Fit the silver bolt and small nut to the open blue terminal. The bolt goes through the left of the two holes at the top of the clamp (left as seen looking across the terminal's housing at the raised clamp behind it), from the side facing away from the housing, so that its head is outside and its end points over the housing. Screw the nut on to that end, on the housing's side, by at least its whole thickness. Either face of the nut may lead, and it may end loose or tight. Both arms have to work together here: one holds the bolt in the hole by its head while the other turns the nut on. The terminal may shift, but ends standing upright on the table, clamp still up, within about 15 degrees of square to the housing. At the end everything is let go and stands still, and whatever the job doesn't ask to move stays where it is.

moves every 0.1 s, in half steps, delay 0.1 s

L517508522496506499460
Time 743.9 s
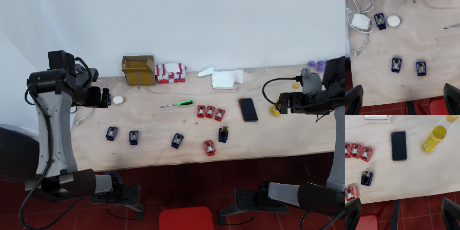C557 R603630344503588548600499496098 L425633354502590544600500496098

L535514543490512499460
L551520559488516498460
L555516561490516499467
L555510557492514499479
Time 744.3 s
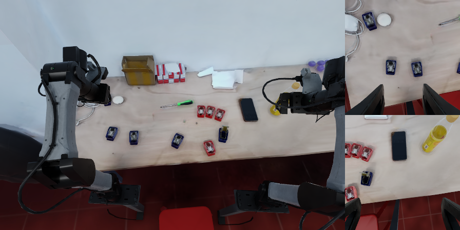C557 R603630344503588548600499496098 L432638361507593537599497487039

L558510552492514501495
L560516550492512503500
L562518548492512503500
L561520544492512503500
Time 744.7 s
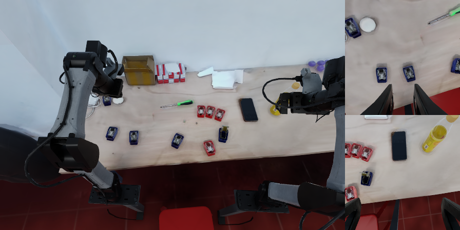C557 R603630344503588548600499496098 L443643369511595529597496477027

L563520541493512505500
L564522537493512505500
L566524535495510505500
L565528531495510505500
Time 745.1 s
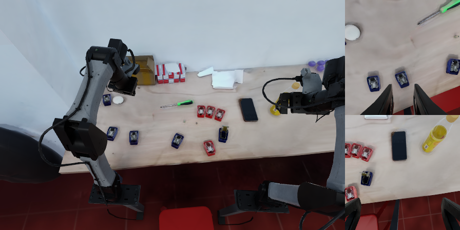C557 R603630344503588548600499496098 L454649376512597521595495468027

L567528529495510505500
L568530524495510507500
L570532520495510507500
L569534518495510507500
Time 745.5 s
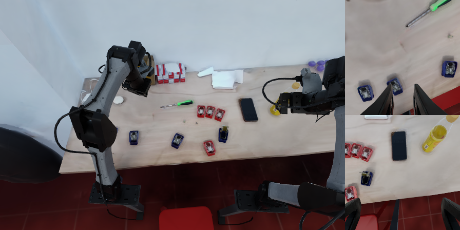C557 R603630344503588548600499496098 L466656379512598514592495460027

L569534516495510507500
L568536512495510507500
L568538510495510507500
L570538506495510507500
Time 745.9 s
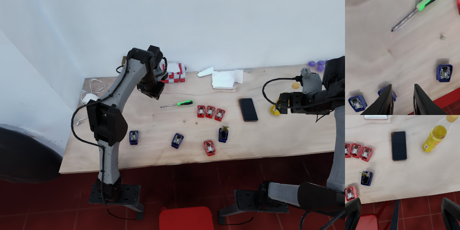C557 R603630344503588548600499496098 L479663380510599508588495453027

L569540502497510507500
L567542500497510508500
L566542496497510508500
L566546496497510508500
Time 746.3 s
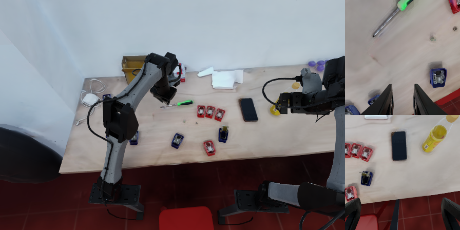C557 R603630344503588548600499496098 L490672379507600503584496446027

L564546493497510508500
L563550489497510508500
L557548488499508508500
L551542489499508506500
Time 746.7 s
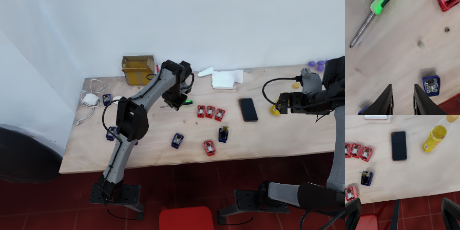C557 R603630344503588548600499496098 L501681376503600498580496440027

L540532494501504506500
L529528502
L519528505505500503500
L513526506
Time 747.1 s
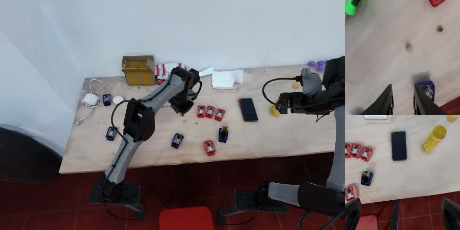C557 R603630344503588548600499496098 L507687373500600495578497437027

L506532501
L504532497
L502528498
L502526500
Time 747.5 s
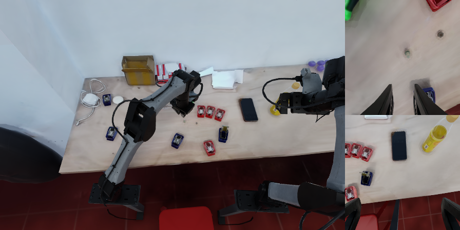C557 R603630344503588548600499496098 L508690373500600496577497437027

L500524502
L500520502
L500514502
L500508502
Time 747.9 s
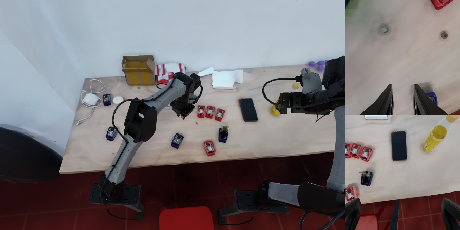C557 R603630344503588548600499496098 L508694373500600496577497437027

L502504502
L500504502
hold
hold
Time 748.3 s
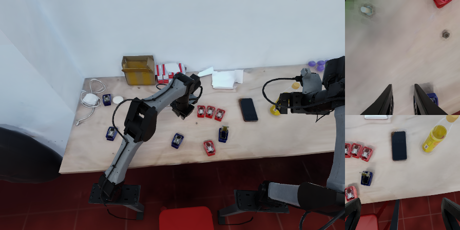C557 R603630344503588548600499496098 L508695373500600495578497437027

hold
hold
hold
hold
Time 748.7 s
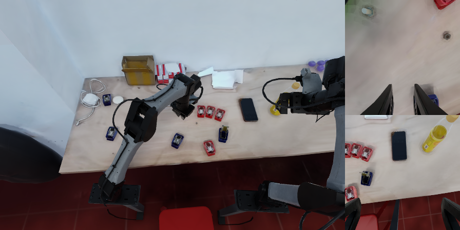C557 R603630344503588548600499496098 L508695373499600497578499437027

hold
L504502526505506493494
L505506550512510486494
L502508572517516481500
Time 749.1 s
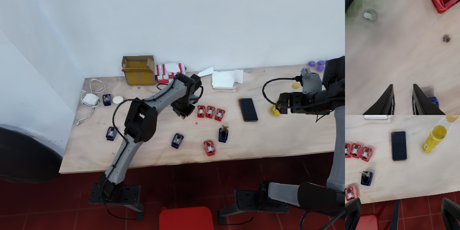C557 R603630344503588548600499496098 L510695375501600500577499437022

L493510576516518482500
L485512567512518486500
L490514544505516491500
L500522528499514494500
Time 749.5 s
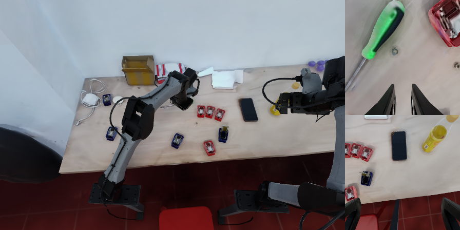C557 R603630344503588548600499496098 L510695388510599513574501433021

L510526527499512492500
L515520532501510492500
L513508532503508492500
L511502531503506492500
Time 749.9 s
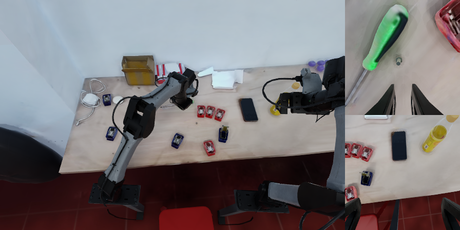C557 R603630344503588548600499496098 L510699391511599512571501429021

L510504527501506492500
L512508525501504492500
L511512519499504494500
L511512517497504494500
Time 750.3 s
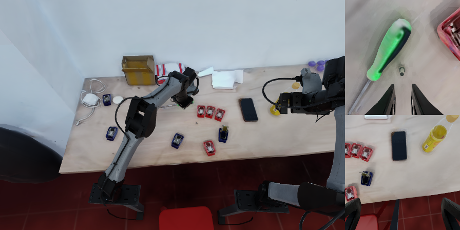C557 R603630344503588548600499496098 L512699394513598514570501429021

L508508515499504494500
L505504509497504494500
L501502504495502497500
L501502504497502496500
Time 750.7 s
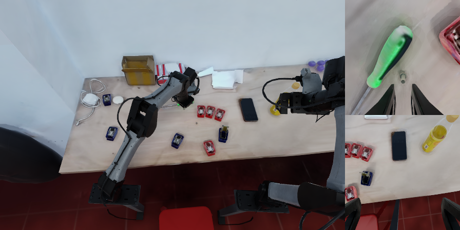C557 R603630344503588548600499496098 L513700395514598515570501429021

L501504504497502494500
L498504500495502497500
L498504500495502497500
L498504502
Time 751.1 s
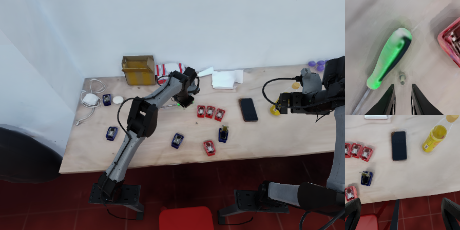C557 R603630344503588548600499496098 L513700396515598515570500428021

hold
hold
L502496502
hold
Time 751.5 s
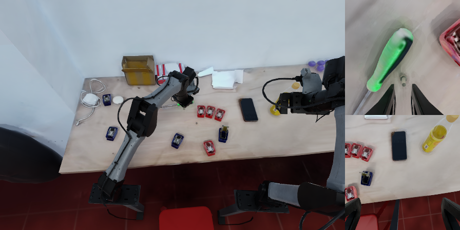C557 R603630344503588548600499496098 L513701396516598514569499428021

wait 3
L500506498
L498512498500498502500
L497518494
L495524493498494502500
L495528493496494503500
L495524491497494505500
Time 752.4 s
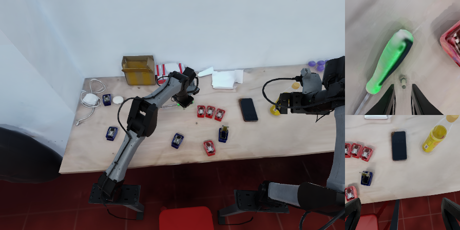C557 R603630344503588548600499496098 L513702396516598514569499428021

L497518494498492502500
L497518494498494502500
L497518494498494502500
L497514494
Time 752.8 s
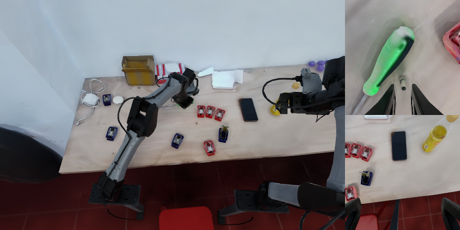C557 R603630344503588548600499496098 L513703396516598513570498429021

L497514494
L497514492
L495514495
L497508494
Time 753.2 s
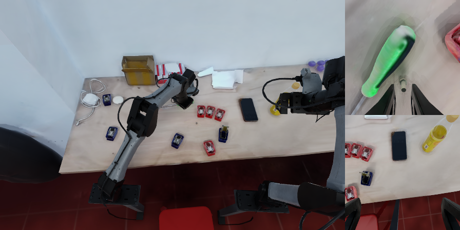C557 R603630344503588548600499496098 L513705395515598513571498430021

hold
hold
L500494500
L498494502
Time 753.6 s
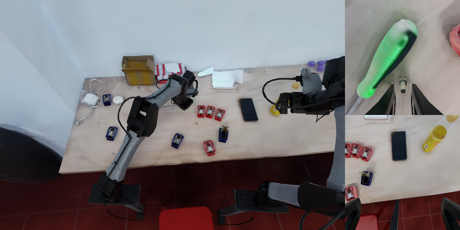C557 R603630344503588548600499496098 L513706395515598512572497431021

L498492502
L500492502
L500492502
L500492502
L500492502
L500492502
L502492502
L502492502
L502492502
L500492502
L500492502
L500492502
L502492502
L502492502
L502492502502500500479
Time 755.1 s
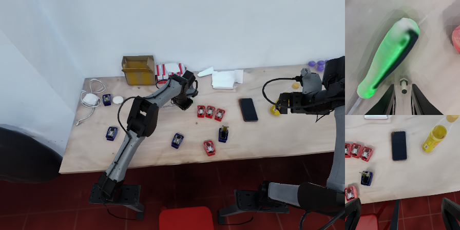C557 R603630344503588548600499496098 L512706395514598512572498431021

L500494502502500500479
L500496502
hold
hold
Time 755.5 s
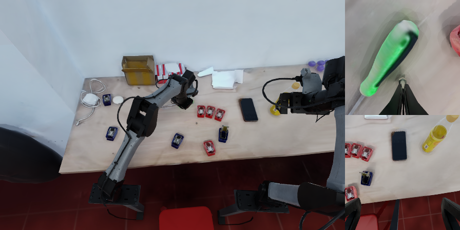C557 R603630344503588548600499496098 L512705395515598513572498431004

hold
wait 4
R494506511497504508460 L500480500
R489514522494510517460 L502456502502500498497
R481524535490516530460 L511430504507504491497
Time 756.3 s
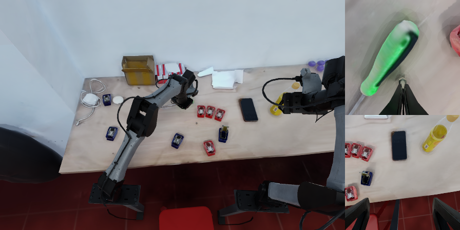C557 R603631345502588547600500495068 L512704395514598513572498431004

R472524543489522538465 L519414505510506484497
R465520548490526544477 L535424503509512478497
R461512550492528544494 L551440501508520473497
R459510548492530544500 L560464495506524469497
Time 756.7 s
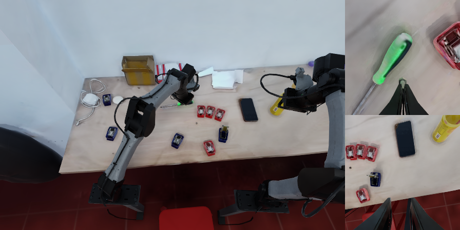C557 R601638351492592538598515484025 L514694397520596518571498430004

R458510547490530544500 L565480488503528467497
R460510546488530544500 L561488477500530470497
R458512547486532544500 L563492473500532472497
R458512545484532543500 L562492469500532472497
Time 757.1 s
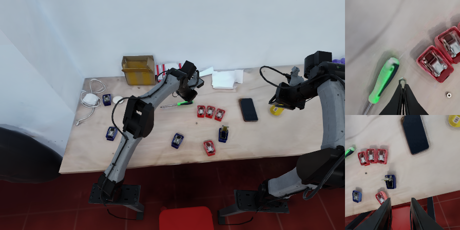C557 R596644358479593531589531467025 L523690399537591521563493422004

R458512545482532541500 L560492467502532471497
R458512543481532539500 L558488465502534471497
R458514543479532539500 L553486464502534471497
R457514541479532537500 L553484462502534471497
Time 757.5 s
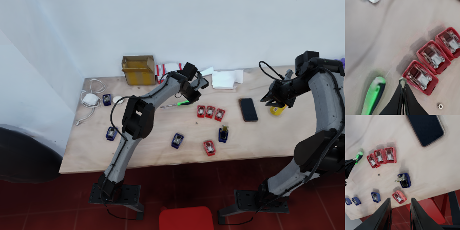C557 R591650363466591523576541449025 L531689398551583520551489415004

R459514540477532538500 L551482460504534471497
R459514540477532536500 L548482457504534471497
R459514540475532536500 L546480453504536473497
R459516538473532534500 L543480451504536473497
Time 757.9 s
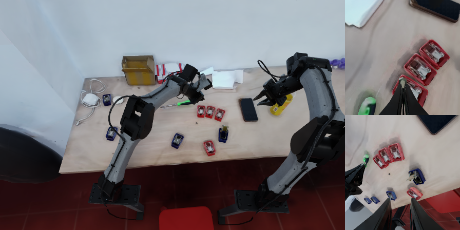C557 R587656369455588517559544432025 L537686396565574517538489408004

R459516536473532534500 L541478452506536473497
R459516534470532533500 L539478450506536475497
R459516536470530533500 L537478448508536475497
R459516536470530531500 L535476446508536475497
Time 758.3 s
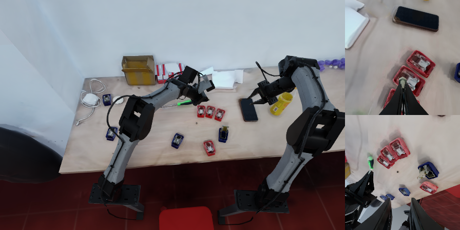C557 R582662373444582510542538417025 L543683392576564513524491403004

R459518534468530531500 L530476443508536475497
R458518532468530529500 L525480448507532477497
R458518532466530529500 L519482451505530481497
R458518532466530529500 L514488458502524486497
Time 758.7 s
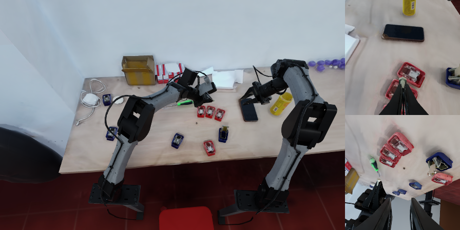C557 R577668377435576504525526407025 L547679388584554507510497401004

R456520533464530528500 L511490462501520490497
R450520530464530528500 L510494468499516492497
R446518530463528526500 L508496473499514494497
R455506525475522520500 L507498477497512494497
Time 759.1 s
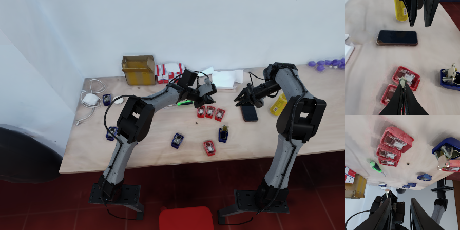C557 R571674380427569499509508401025 L548678385586550503505498400004

R457496522486516514500 L505498479497510496497
R458486518495510509500 L505500479497510496497
R457486510495506507500 L505500479497508496497
R460486504497504507500 L504500483497508496497
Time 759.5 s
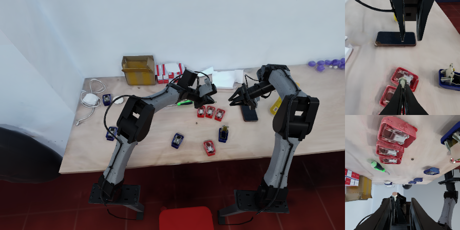C557 R566676382424565499502500400025 L548678384587550502503498400004

R466488503497504507500 L504498487
R476486501499504506500 L501496496
R478482501501504506500
R476480501
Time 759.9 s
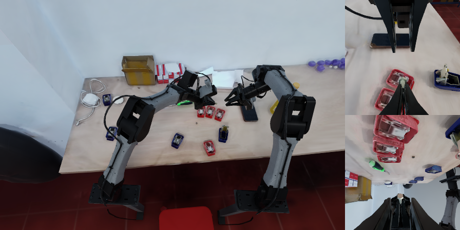C557 R562677383424564498501498400025 L548678383588548498500497400004

R474476500
R471470498
R478468499
R484466500505502505500
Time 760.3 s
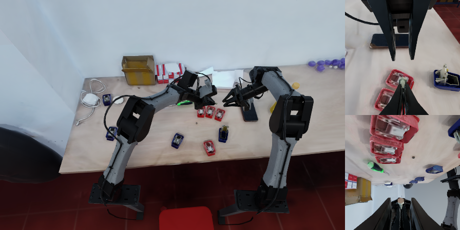C557 R559678383423564497501496400025 L548678382588548498499497400004

R488466502507502505500
R490466501507500505500
R490466501507500503500
R490466501507500503500
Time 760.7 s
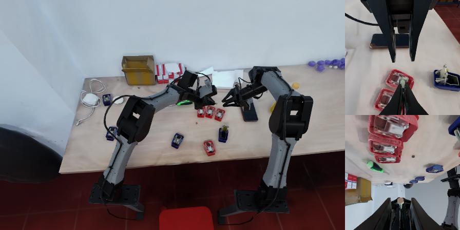C557 R559678383423564497500496400025 L548678382588548498499497400004

R490470503507500503500
R492476503507500503500
R496488503
R500496502
